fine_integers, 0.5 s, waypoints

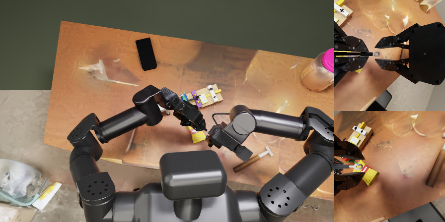R 305 -153 150, 31 3 -95, -76 61 -23, 31. L 336 -107 160, -24 -58 -77, -76 61 -22, 10. Camera 13 58 1315, 32 -1 -95, -1 -100 1
30511,-15287,14971,-12594,25441,-1557,3090,33636,-10713,15967,10235,-23621,6359,995

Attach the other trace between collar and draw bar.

28176,-16424,19517,-12566,25460,-1521,3170,33635,-10713,15967,10184,-23704,6352,0
